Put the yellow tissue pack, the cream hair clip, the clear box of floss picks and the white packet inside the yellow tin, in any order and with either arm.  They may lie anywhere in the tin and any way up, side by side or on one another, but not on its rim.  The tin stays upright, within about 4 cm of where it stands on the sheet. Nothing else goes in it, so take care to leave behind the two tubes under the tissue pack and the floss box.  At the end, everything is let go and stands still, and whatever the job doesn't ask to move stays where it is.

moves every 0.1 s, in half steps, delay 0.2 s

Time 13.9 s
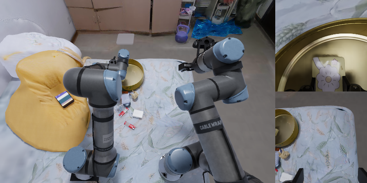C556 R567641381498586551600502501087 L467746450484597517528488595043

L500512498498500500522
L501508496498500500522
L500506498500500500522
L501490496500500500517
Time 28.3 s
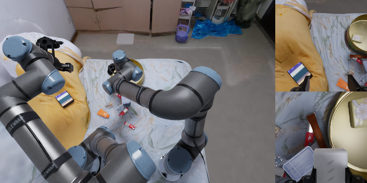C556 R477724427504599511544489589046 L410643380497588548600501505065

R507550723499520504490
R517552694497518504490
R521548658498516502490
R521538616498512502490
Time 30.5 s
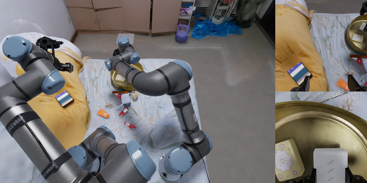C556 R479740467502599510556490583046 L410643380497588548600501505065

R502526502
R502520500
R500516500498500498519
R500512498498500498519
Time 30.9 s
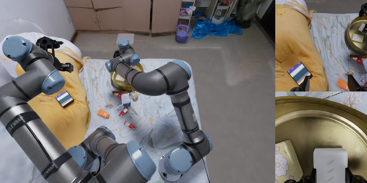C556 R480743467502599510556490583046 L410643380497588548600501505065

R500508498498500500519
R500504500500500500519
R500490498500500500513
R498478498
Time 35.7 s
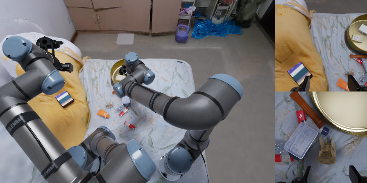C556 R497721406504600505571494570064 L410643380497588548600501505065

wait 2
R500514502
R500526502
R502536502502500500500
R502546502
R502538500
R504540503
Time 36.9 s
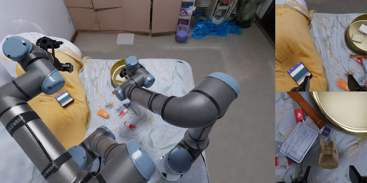C556 R497729406504600505571493570064 L410643380497588548600501505065

R503540504
R503542504
R503546504
R504540503
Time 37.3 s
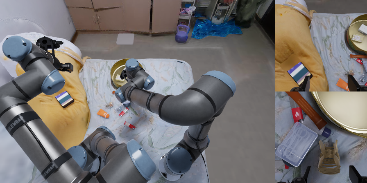C556 R497733406504600505571493570064 L410643380497588548600501505065

R504536503
R504530503
R504524503
R504520503
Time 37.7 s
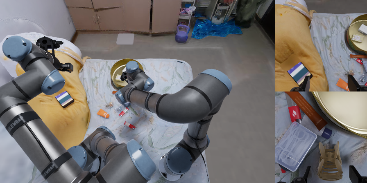C556 R497738406504600505571493570064 L410643380497588548600501505065

R502516502502500500460
R502512502502500500460
R502510502500500500460
R502506502
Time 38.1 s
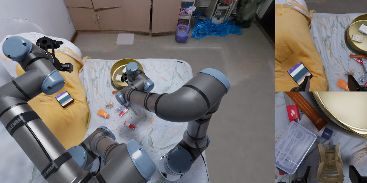C556 R497740406504600506571493570064 L410643380497588548600501505065

R502504502500500500460
R502504500500500500460
R502492500500500500460
R500480498500500500460
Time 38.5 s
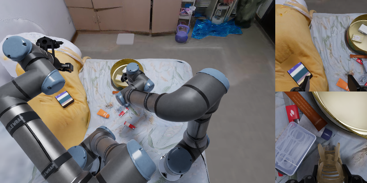C556 R497740406504600506571493570042 L410643380497588548600501505065

R500468498
R498458498
R498452500
R498450498
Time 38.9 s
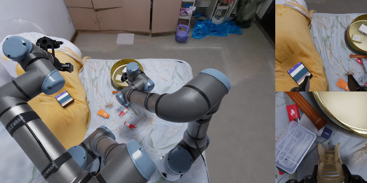C556 R497738406504600506571493570042 L410643380497588548600501505065

R498450498
R498448498
R498458500
R498470500
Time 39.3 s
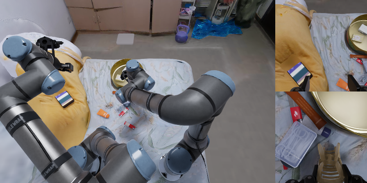C556 R497732406504600506571493570042 L410643380497588548600501505065

R498482500
R498490500
R498496502
hold
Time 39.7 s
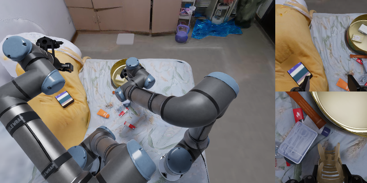C556 R497729405504600506571493570042 L410643380497588548600501505065

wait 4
R500490500
R500478500
R498466500
R498456500
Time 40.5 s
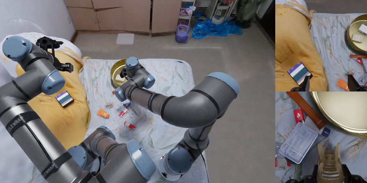C556 R497728406504600506571493570042 L410643380497588548600501505065

R498462500
R496460501500504500490
R496460503502508500490
R493456505502510500490
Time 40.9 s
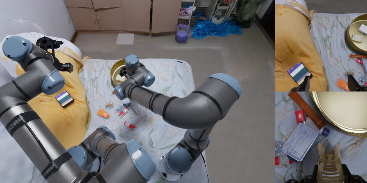C556 R497724406504600506571493570042 L410643380497588548600501505065

R493454507502512500490
R495462507502508500490
R492464513504512503490
R489468519504516503490
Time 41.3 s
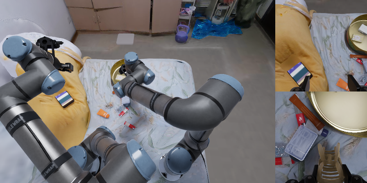C556 R496719406504600506574493567042 L410643380497588548600501505065

R485468524506520503490
R484466528506522503490
R481474534505526505490
R481482538505528505490
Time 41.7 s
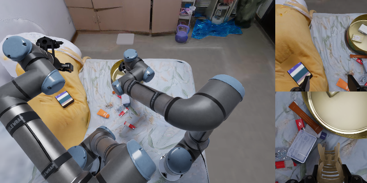C556 R494715409503600508578493562042 L410643380497588548600501505065

R480490542505530505490
R480494544507530505490
R483498534506524503490
R483500536506524503490
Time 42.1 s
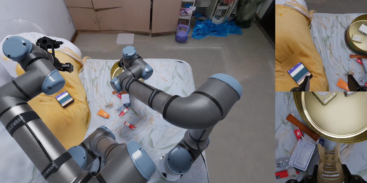C556 R491713414502599510586493551042 L410643380497588548600501505065

R483500536506526503490
R481500540507528505490
R480500542507530505490
R480504544507530505490
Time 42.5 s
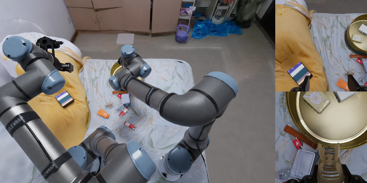C556 R489713417502599512590493543042 L410643380497588548600501505065

R480506544507530505490
R480508544507530505490
R480510544507530505490
R483508534506524503490
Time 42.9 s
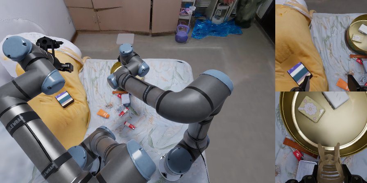C556 R487713423502599515595494531042 L410643380497588548600501505065

R486516528504522503490
R489524525504520503490
R491532523504520503490
R491538523504520503490
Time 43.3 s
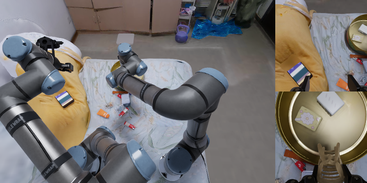C556 R485715427502599517598495521042 L410643380497588548600501505065

R493530519504516503490
R496534516504512503490
R496538512502510502490
R499544510502508502490
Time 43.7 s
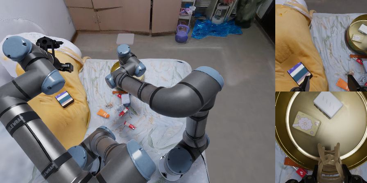C556 R483718429502598518599496514042 L410643380497588548600501505065

R499548508502508500490
R499538506
R501540504
R502540502
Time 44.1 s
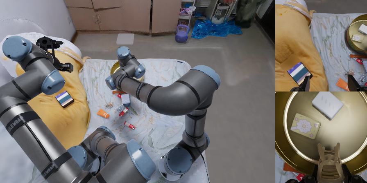C556 R483723430502598519599496511042 L410643380497588548600501505065

R502544500
R502548500
R500540500
R502540500
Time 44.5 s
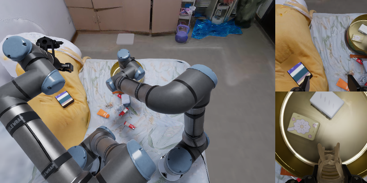C556 R483728431502598519599496510042 L410643380497588548600501505065

R502542498
R502546498
R502540498
R502534498
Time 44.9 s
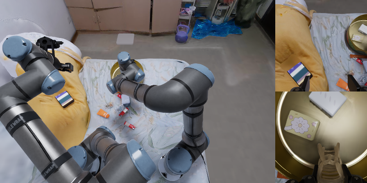C556 R483733431502598519599496510042 L410643380497588548600501505065

R502530498
R502524498
R502520498
R502514498500500500515
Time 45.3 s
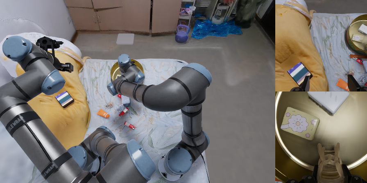C556 R483737431502598519599496510042 L410643380497588548600501505065

R502512498500500500515
R502508498500500500515
R502506498500500500515
R502492500500500500511
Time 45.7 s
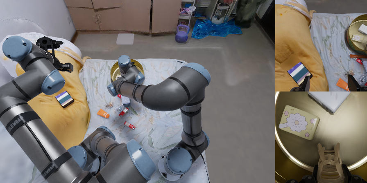C556 R483738431502598519599496510046 L410643380497588548600501505065

R500478500
R500466500
R500454502
R497450504
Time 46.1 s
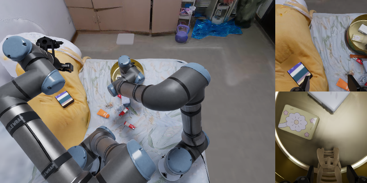C556 R483738430502598519599496510057 L410643380497588548600501505065

R497448504
R497448504
R497446504
R500456502
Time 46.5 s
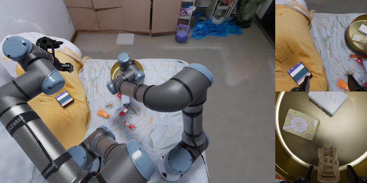C556 R483732431502598519599496510057 L410643380497588548600501505065

R500454502
R500454502
R500452502
R500462502
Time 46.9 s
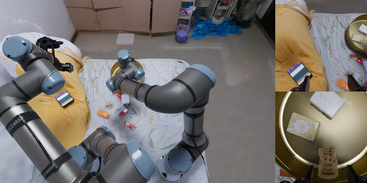C556 R483726431502598519599496510057 L410643380497588548600501505065

R500472502
R500482502
R500490500
R500494500
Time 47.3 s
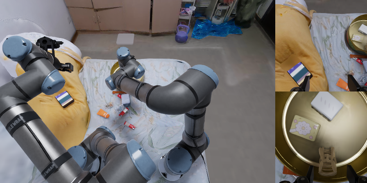C556 R483723431502598519599496510057 L410643380497588548600501505065

hold
hold
hold
hold
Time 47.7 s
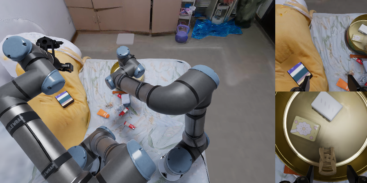C556 R482722431502598519599496510057 L410643380497588548600501505065

R498512484492498499500
R490532442476494497500
R482554389454488496500
R477566342436484494500
R476564319428484493500
R479550336436486494500
R485534381452492496500
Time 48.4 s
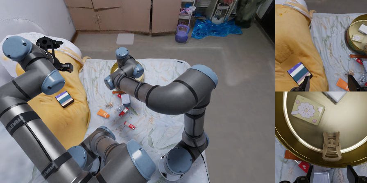C556 R480728418503600500599497515057 L410643380497588548600501505065

R492520426470494496500
R495510461484498498500
R498506482492498499500
R499504490
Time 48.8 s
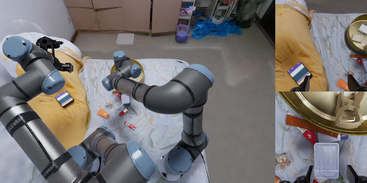C556 R479732404505598482598498519057 L410643380497588548600501505065

R499504496
R499502496
R498502498
hold
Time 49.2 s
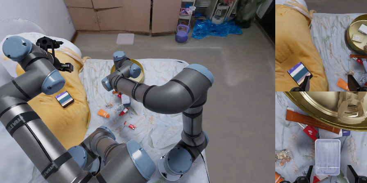C556 R479732403506598480598498520057 L410643380497588548600501505065

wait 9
R502512498500502500518
R503524496502502502518
R503536492502502502518
R503544490502502502518
R501536492
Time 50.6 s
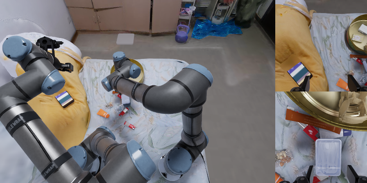C556 R479734403505598481598499519074 L410643380497588548600501505065

R501538492
R501540492
R501544492
R503546490
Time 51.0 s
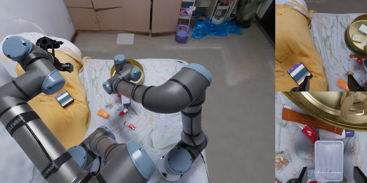C556 R479738402505598481598499519076 L410643380497588548600501505065

R503538492
R503532492
R503526494
R501524494
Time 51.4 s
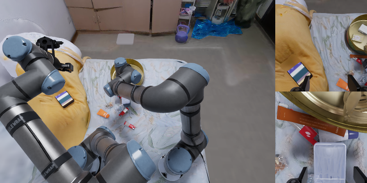C556 R479743401505598481598499519076 L410643380497588548600501505065

R501524496
R501520496
R501518496
R500514498500502500460
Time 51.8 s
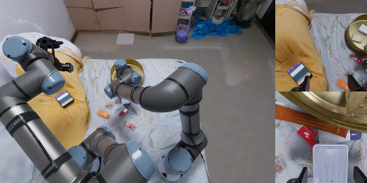C556 R479746400505598481598499519076 L410643380497588548600501505065

R502510498500502500460
R502506498500502500460
R502504498
R502502498500500500460
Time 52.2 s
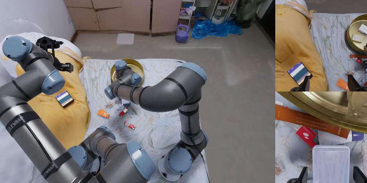C556 R479747400504598481598499518060 L410643380497588548600501505065

R502502500500500500460
R502490502500500500460
R501478504500500500460
R499466506
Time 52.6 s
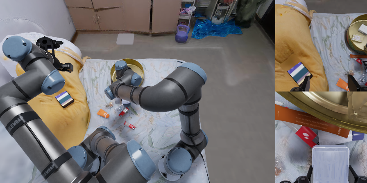C556 R479747400504598481598499518056 L410643380497588548600501505065

R499456510
R497450510
R498448512
R498448512
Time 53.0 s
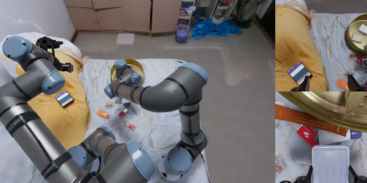C556 R479744400505598481598499518056 L410643380497588548600501505065

R498446512
R499456510
R499468508
R499480504
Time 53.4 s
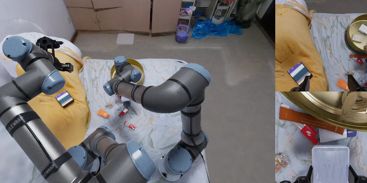C556 R479738401504598481598499518056 L410643380497588548600501505065

R499488504
R500492502
R500494502
R502494502
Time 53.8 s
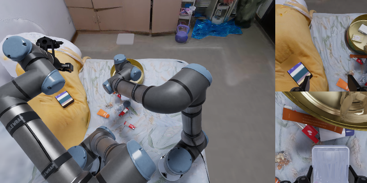C556 R479736402504598481598499518056 L410643380497588548600501505065

R502496502
R502496502
R500496502
R500496502
R500496502
R500496502
R500496502
R500496502
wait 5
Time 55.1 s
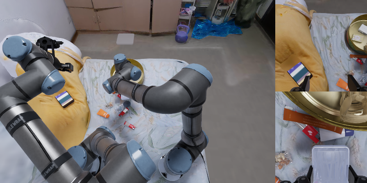C556 R479736402504598481598499518056 L410643380497588548600501505065

R501490504
R501478508
R501468510
R500460512
R501466510
R502466514500498500490
R504466519500496500490
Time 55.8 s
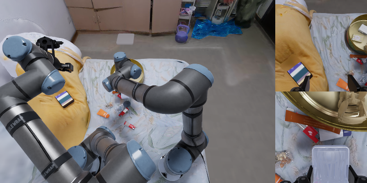C556 R479732403504598481598499518056 L410643380497588548600501505065

R505464523502494500490
R507462525502492500490
R505470521502494500490
R507472525502488500490
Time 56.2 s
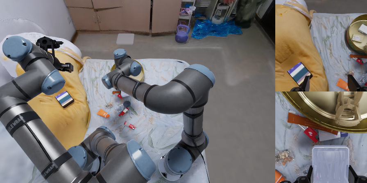C556 R479728406505598481598499520056 L410643380497588548600501505065

R510474528502484500490
R512474532504480501490
R513474536504478501490
R510482528502482500490
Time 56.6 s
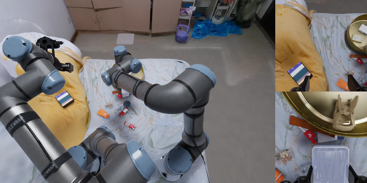C556 R480724409505598483597499525056 L410643380497588548600501505065

R512484530504480501490
R512486532504476501490
R515486536504472503490
R515488536504470503490
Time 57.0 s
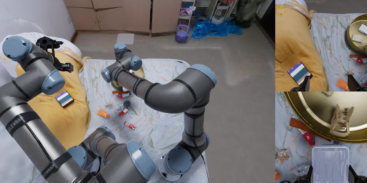C556 R482721413506599485594499533056 L410643380497588548600501505065

R515490540506466503490
R517492541506464501490
R517492543506462501490
R513494536506468501490
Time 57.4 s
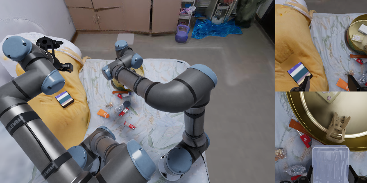C556 R484719417507599488589499545056 L410643380497588548600501505065

R513496536506468501490
R515496538506466501490
R515498540506462503490
R517498543508460503490
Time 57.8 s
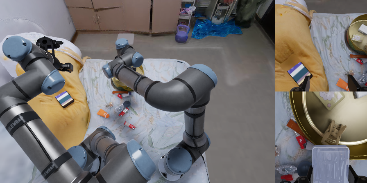C556 R486718422508599492581498559056 L410643380497588548600501505065

R518500545508456503490
R518500545508458503490
R518502545508456501490
R518502545508456501490
